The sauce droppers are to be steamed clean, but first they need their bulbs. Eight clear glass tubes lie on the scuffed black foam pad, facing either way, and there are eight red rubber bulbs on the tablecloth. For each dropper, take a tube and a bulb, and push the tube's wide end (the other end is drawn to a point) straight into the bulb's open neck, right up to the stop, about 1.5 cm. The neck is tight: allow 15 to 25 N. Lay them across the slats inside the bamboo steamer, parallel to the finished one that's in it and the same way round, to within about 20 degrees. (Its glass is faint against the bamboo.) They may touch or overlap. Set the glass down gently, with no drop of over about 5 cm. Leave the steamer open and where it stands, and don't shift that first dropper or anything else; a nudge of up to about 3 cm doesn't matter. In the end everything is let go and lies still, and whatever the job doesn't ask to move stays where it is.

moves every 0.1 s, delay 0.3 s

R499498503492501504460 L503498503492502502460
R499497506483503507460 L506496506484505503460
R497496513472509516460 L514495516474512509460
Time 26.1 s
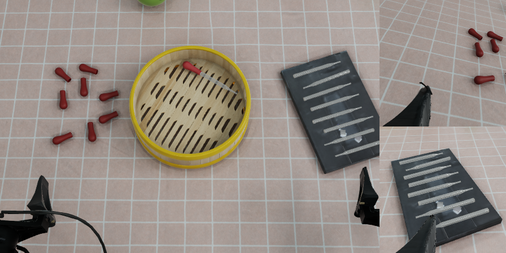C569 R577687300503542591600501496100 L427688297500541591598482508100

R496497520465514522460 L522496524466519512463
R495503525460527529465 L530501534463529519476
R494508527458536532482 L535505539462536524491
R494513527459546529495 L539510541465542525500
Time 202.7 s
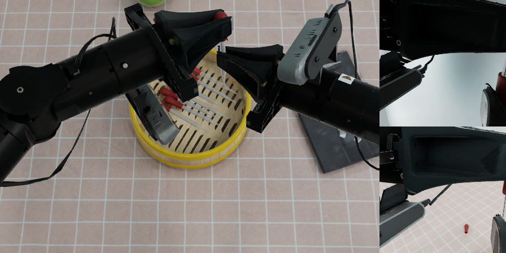C569 R507628321415519549553520583005 L508618325588506546454527585013

L500496499
L500496499
L499496500
R502507497499501499496 L489497495501499499500
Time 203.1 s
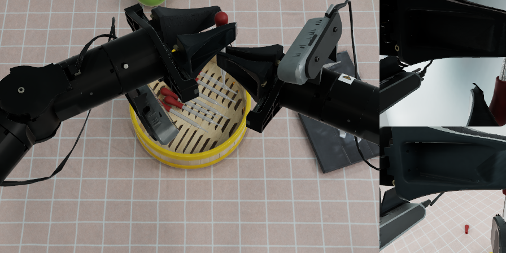C569 R507628321415519549553520583005 L508618326588507546454526585028

R505512495 L478497491501497499500
R503527495493499494496 L462509493503493503500
R500538497489496490496 L452521496505490506500
R491552502482490479496 L451534503518492521500
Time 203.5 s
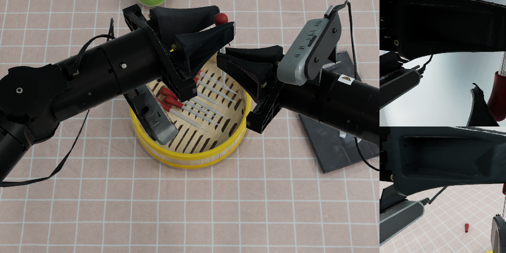C569 R507630320415520549553520582005 L506618325588507548453527584028

R483565507476485469496 L455539509531496534500
R479566510476485460496 L462539511539503544500
R479565511478487454496 L467539511541507549500
R481564511485493450496 L472537510541513552500
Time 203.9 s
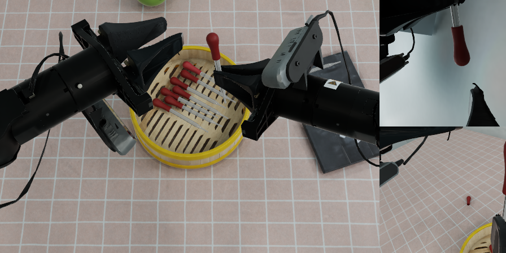C569 R505642321417539540551523583005 L490625326580512558441512580028

R484565512490499447496 L474537511540516553500
R489568513495503452496 L476538511537521553500
R493571512498505458496 L477535512536524553500
R499568508496504470496 L478533512535529553500
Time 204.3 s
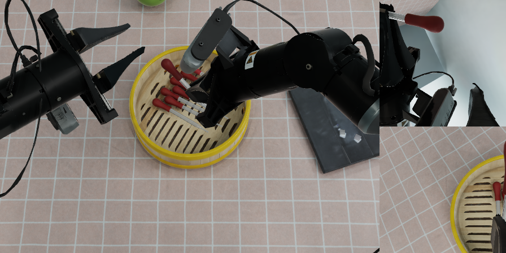C569 R496665324444582515548518586005 L478637331574528562458448574028

R501562506494502480496 L479532513534532552500
R502549504494501488496 L479531512531536551500
R502539503495501491496 L479531512529538550500
R502526503497501494496 L479531512527541548500
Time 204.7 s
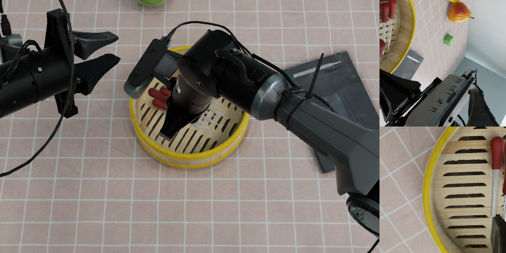C569 R492690326486599509553500585005 L471648335567547557518415550028

R501518503498501495496 L479531512526544547500
R501508504 L479531512523548545500
R500503504 L479530512521550544500
R501499504 L479531512518552542500
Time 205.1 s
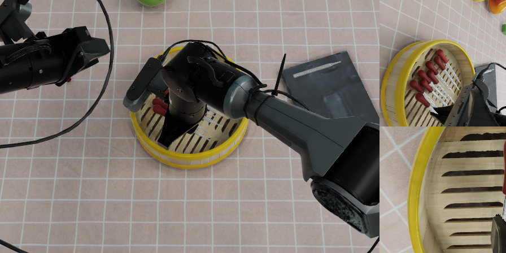C569 R492703326495600502553501585005 L465657339559564549569428510028

R501498504 L478531512516553540500
R501498503501501500514 L477532512513555538500
R501498503501501499507 L478533512511557536500
R501498503 L478535513507559534500
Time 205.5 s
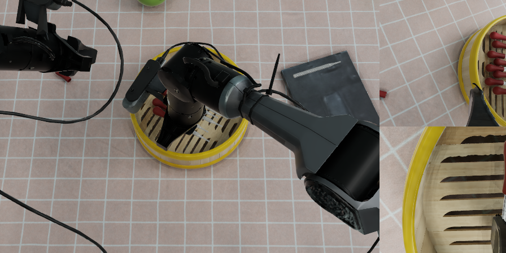C569 R492706326497600501553501585005 L457669344544582535582478447028

R501499502 L478536513504561533500
L477538514500561531500
L475540514497561529500
L476541514494556525500
